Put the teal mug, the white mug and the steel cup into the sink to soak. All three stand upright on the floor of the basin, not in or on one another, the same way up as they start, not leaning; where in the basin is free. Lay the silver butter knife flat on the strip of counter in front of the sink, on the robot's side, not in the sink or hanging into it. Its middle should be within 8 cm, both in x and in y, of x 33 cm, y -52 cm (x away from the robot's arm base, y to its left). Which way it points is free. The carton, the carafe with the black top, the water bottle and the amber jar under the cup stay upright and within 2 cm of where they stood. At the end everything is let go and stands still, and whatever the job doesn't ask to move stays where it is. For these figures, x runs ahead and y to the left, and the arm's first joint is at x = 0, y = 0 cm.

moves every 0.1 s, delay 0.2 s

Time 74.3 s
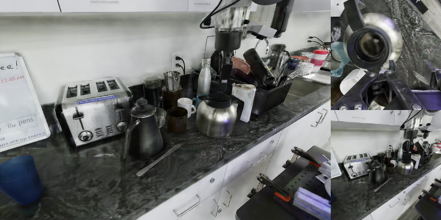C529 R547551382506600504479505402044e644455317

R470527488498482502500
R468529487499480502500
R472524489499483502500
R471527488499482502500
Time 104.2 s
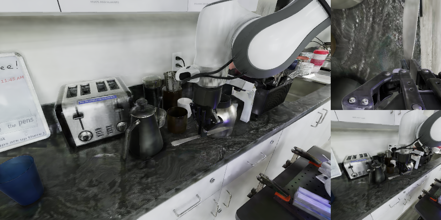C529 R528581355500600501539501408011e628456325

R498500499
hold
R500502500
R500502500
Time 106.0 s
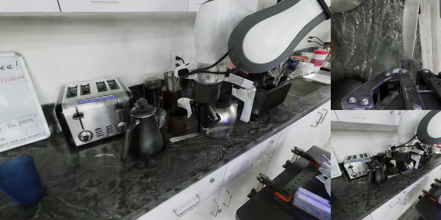C529 R528579357501600499531498405011e630456325

R560464516503524501490
R555470512503520501490
R553474511502519501490
R552476512501519501490
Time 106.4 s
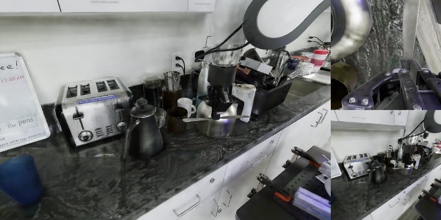C529 R541570364501600499507498400011e641455318

R549478512501519501490
R549479513501519502490
R550479513501520502490
R548480511501519502490
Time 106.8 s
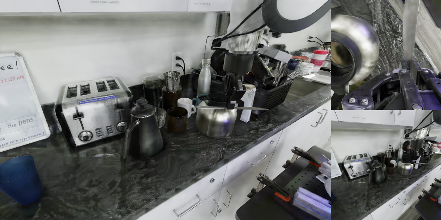C529 R553563369501600499488499401011e650457310

R550480512501519502490
R551481512502519502490
R549483512502518501490
R551484513502519501490
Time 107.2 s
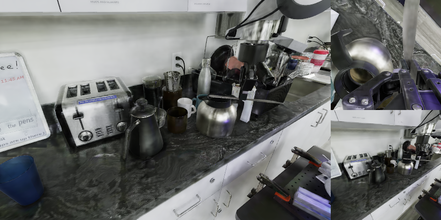C529 R565558374501600498469499405011e657459303

R552484514502519501490
R551486514503518500490
R553487515503518500490
R555488516504519499490
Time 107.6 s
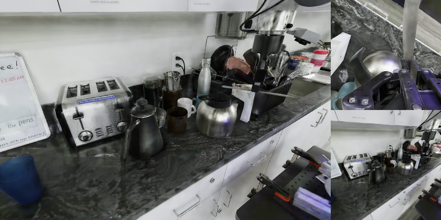C529 R576553379499600497452497413011e661462297

R554489516504518498490
R556489516504518498490
R556489516504518498490
R555490515503518498490
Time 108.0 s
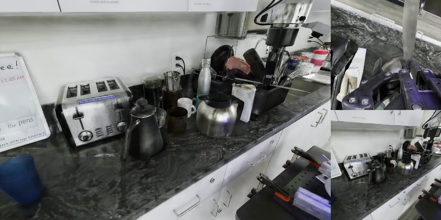C529 R588549384498600497436497423011e662465291

R555490515503518498490
R555490514503519498490
R553490513503518498490
R553489513503518498490
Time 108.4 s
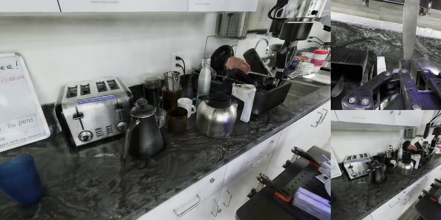C529 R602546390498600497423497437011e661467286

R554488513503519498490
R551487512503518497490
R552487513502518497490
R552488513502518497490
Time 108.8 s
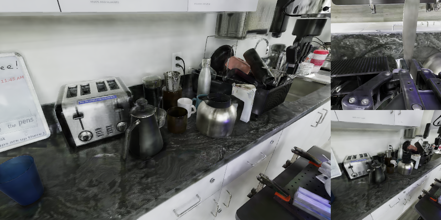C529 R615544395497600498412497453011e659468283

R550489513502517497490
R551491514501518497490
R551493516501519497490
R549494516500518497490
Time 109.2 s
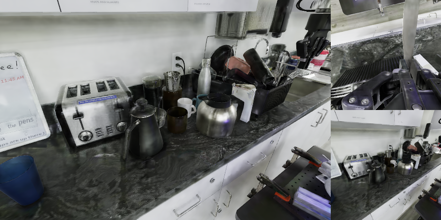C529 R627541399497600499405497470011e656468282

R549498520499518496490
R549501523499518496490
R548503525499517496490
R548507528499517496490
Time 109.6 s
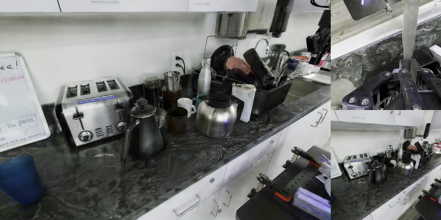C529 R640539403496600501401496489011e653467282

R548509530499517496490
R547511530499517496490
R546514532499516496490
R545517532499516496490
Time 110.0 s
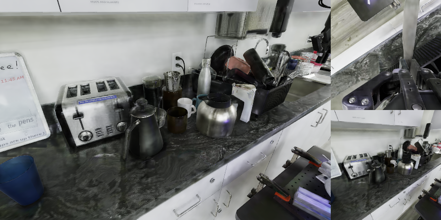C529 R651540410496600501400496507011e650463289

R544518532499515496490
R542521532498515496490
R541523532498514496490
R539524532498513496490
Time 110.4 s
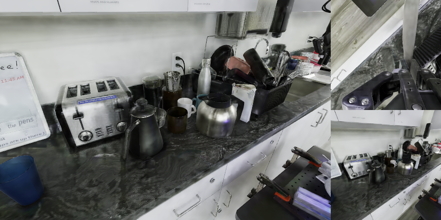C529 R662544419496600501403496524011e649459299

R538526532499513496490
R537527532499513496490
R535526531499512497490
R533527531499512498490
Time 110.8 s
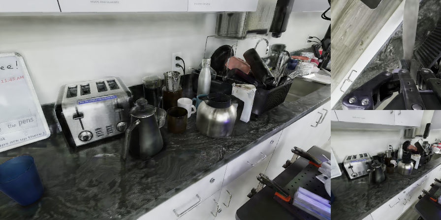C529 R672551428497600501407497537011e649456312

R532528532499512498490
R529528532499512499490
R528530532499512500490
R528531532500513500490
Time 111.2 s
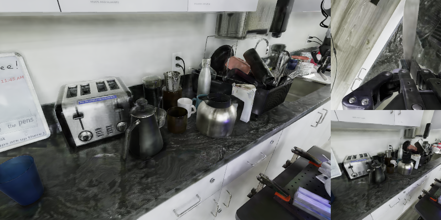C529 R681559436499600500412499548011e649456325

R528531531500512500490
R529532530500513500490
R529532530500513499490
R529531529500513499490
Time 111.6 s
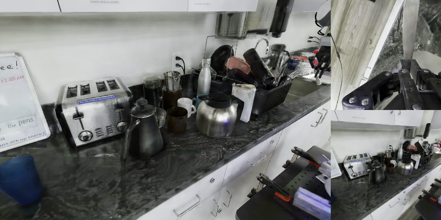C529 R689568445499600500419499559011e650457339

R529532529500513499490
R529533528500513499490
R530533527500513499490
R530534526500513499490
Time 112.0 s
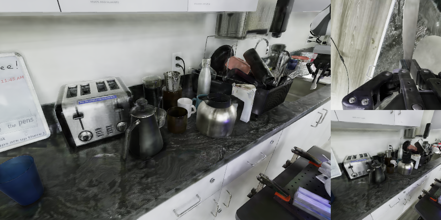C529 R696578452499600500427499569011e651461352

R530535524500513499490
R528533523500512499490
R522524517500509499490
R518521514500507499490
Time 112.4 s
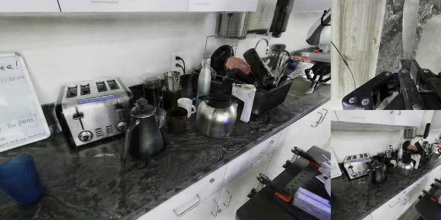C529 R703588459498600500437499578011e653467364

R514517512501506499490
R512515510501505499490
R511513508501505499490
R509511507501504499490
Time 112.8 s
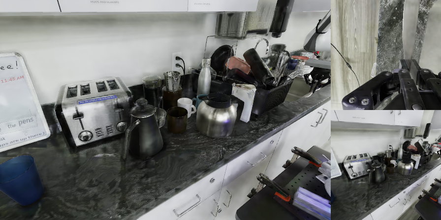C529 R708596462498600499443500582011e655472372

R508509507501503499490
R508507506501503499490
R507507506501503499490
R507507506501503499490
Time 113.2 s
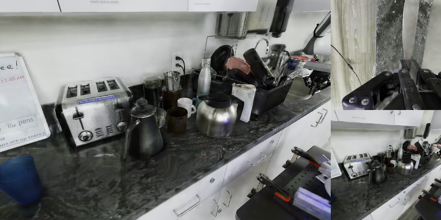C529 R710600463499600499446500584011e655475375

R507506506
R505504505
R504501504
R503499504
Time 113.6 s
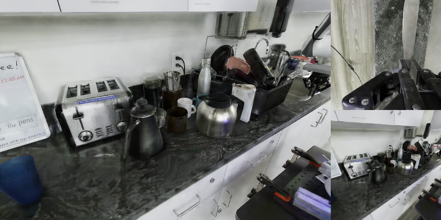C529 R711602464499600498448501585011e656476377

R503498503
R503497503
R502498502
hold
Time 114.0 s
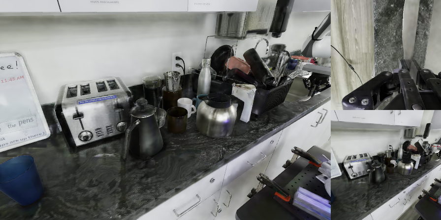C529 R711603465499600499448501585011e656477378

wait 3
R500503499
R501505498
R501507497
R501509497
R500511497
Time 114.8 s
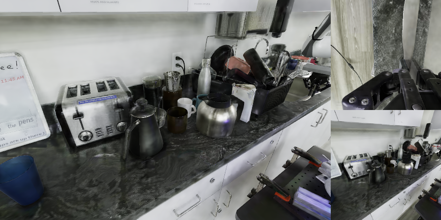C529 R712603465499600500449500586011e656477378

R500511497
R499511497
R500511497
R500510497
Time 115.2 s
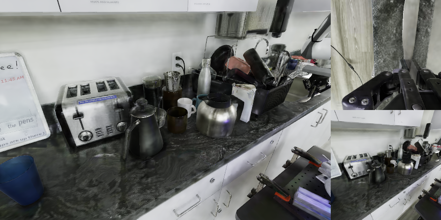C529 R712605465500600500449500586011e656478379

R500510497
R499510497
R500500500500500500490
hold
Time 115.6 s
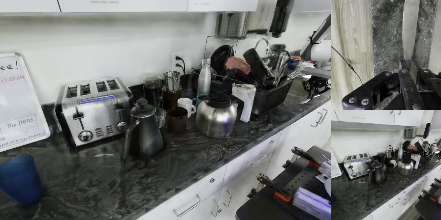C529 R712607465500600500449500586011e657479379

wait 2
R500500500500500500522
R500500500500500500522
R500500500500500500522
R500500500500500500514
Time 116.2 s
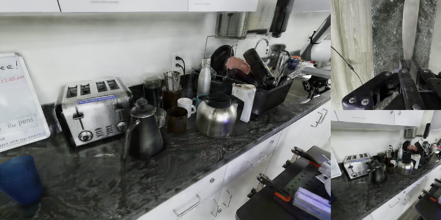C529 R712607465499600500450500586015e657479379

hold
hold
hold
hold
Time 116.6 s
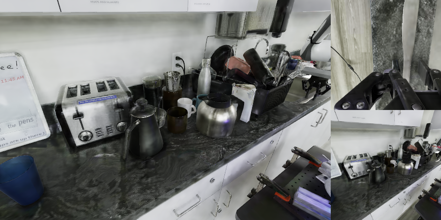C529 R712607465499600500450500586033e656479379

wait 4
R500484499
R500468499
R495449498500499499500
R487434494500498499500
R476426489501496497500
R468424483501494495500
R461428478502493494500
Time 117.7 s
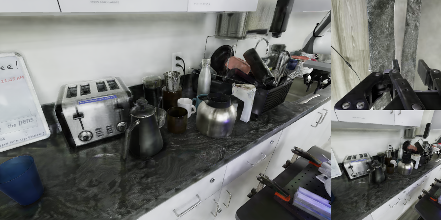C529 R712596468499600502449498586033e655475375

R457432473502493494500
R455435471503493494500
R456437471503493494500
R470456473502495495500
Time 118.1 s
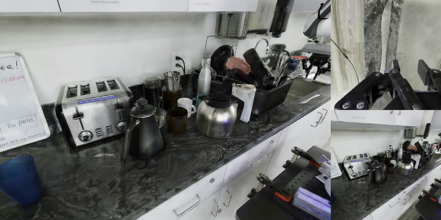C529 R702575469504600507444496583033e651466362

R483474476500497496500
R495491480499498497500
R501500484498499497500
R503502487497499497500
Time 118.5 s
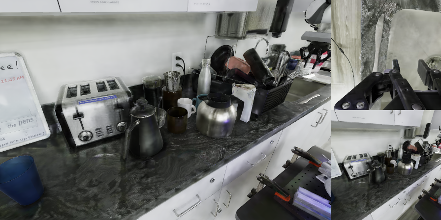C529 R692561465506599512440494580033e649460349

R503500489498499497500
R503498491499499497500
R501497493
R499496495
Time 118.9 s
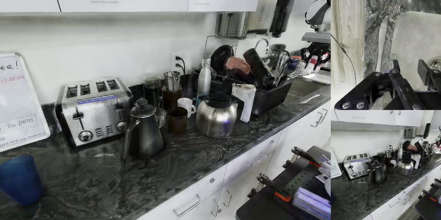C529 R692562463507599510439497579033e649459348

R498497497
R498498499
hold
hold
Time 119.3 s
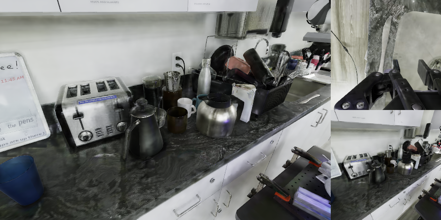C529 R693561462508599510439497579033e649459346

R500501502
R501501502
R501501501
R501501501
R501501501
R501501501
R501501501
R501501501
R501501501
R501501501
R501501501
R501501501
R489483499502498498500
R476465496504496496500
R463448492506494495500
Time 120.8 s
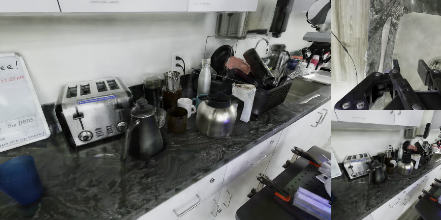C529 R692561461509599510439497579033e649458345

R453436487507493495500
R449433480507492496505
R449435476507492497505
R448442474507492497506
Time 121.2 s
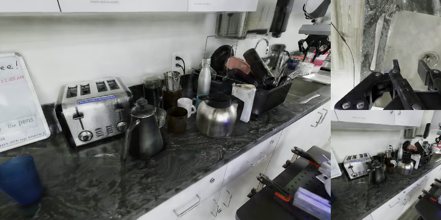C529 R684548463515598516435498576033e649457338

R446448474507492496500
R448461475505492497500
R450470476504492497500
R454478477503492498500
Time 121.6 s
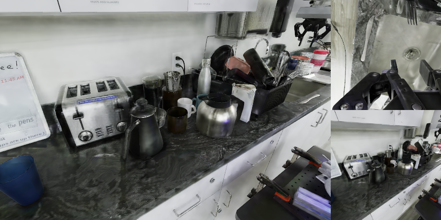C529 R668530459518595525429495570039e649456323

R456484477503493498500
R455488477503493498500
R455490476503493498500
R454493476504492498500
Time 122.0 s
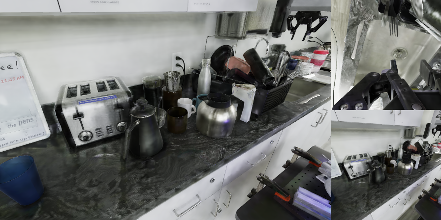C529 R654524455518593531423494564039e649456314

R455496475504492498500
R455498476505492498500
R455501476505492498500
R456503476506492498500
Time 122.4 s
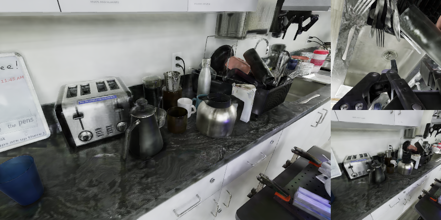C529 R640522451517592535418493557039e649457308

R457504476506492498500
R458506475507492497500
R458507475507493497500
R459508475507493497500
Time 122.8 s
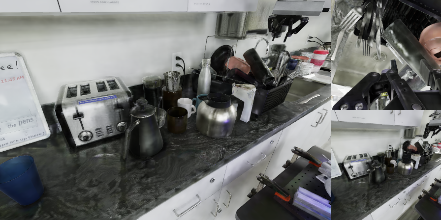C529 R626524446516590541414492550039e649458303

R459509476508493498500
R459510477508492498500
R461510477508492498500
R461510478508492498500
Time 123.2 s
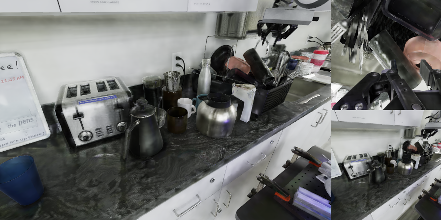C529 R612527440515586548410491543039e649459298

R460510480507492498500
R460510481507492498500
R460509484507492498500
R459509487506492499500
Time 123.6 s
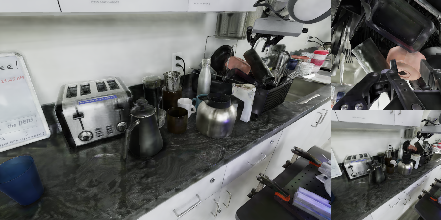C529 R598531435512582556407490534039e649460296

R459509489505492499500
R457510493504492500500
R454511497503492500500
R452513500502491500500
